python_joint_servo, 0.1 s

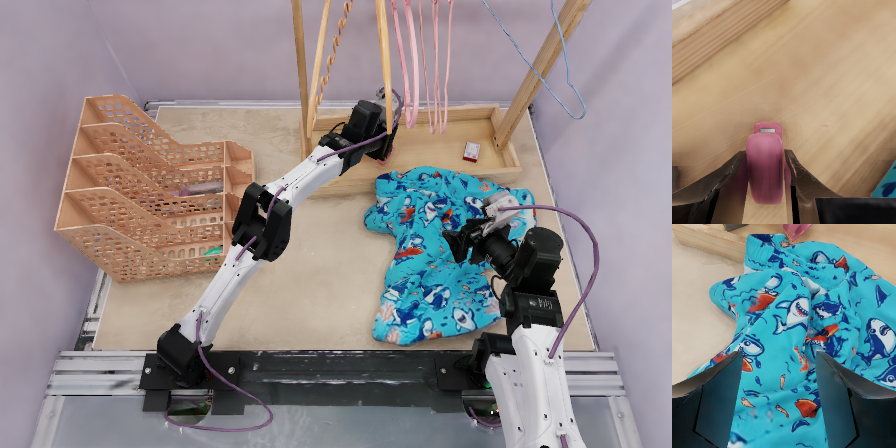R joints -9 32 22 -8 -35 -9, 254 -249 184, 86 44 -25, 46 -89 -1, 53. L joints -37 159 145 -17 2 -5, 563 -126 67, 66 -55 -51, -59 -80 9, 25. Camera -159 6 953, 48 0 -88, 0 -100 0
right.servo_j([-0.151, 0.551, 0.376, -0.135, -0.604, -0.162])
right.gripper.move(0.053)
left.servo_j([-0.643, 2.774, 2.532, -0.300, 0.043, -0.083])
left.gripper.move(0.025)

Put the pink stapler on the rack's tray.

right.gripper.move(0.054)
left.servo_j([-0.652, 2.857, 2.655, -0.345, 0.007, -0.074])
left.gripper.move(0.019)
